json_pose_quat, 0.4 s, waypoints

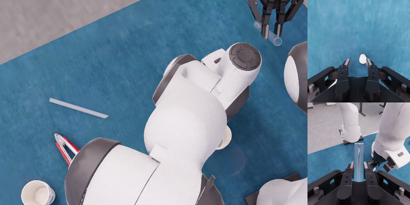R 398 -357 265, -70 31 -64, 40 92 0, 19. L 333 -217 49, 0 1 -100, 10 -100 -1, 36. Camera 128 83 1112, 25 -12 -96, -42 -91 0
{"right": {"position": [0.398, -0.357, 0.265], "rotation": [0.412, -0.183, -0.888, -0.087], "gripper": 0.019}, "left": {"position": [0.333, -0.217, 0.049], "rotation": [0.007, -0.999, -0.048, 0.002], "gripper": 0.036}}

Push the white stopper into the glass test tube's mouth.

{"right": {"position": [0.398, -0.357, 0.264], "rotation": [0.412, -0.184, -0.888, -0.087], "gripper": 0.000}, "left": {"position": [0.338, -0.227, 0.038], "rotation": [-0.001, -0.998, -0.055, -0.003]}}
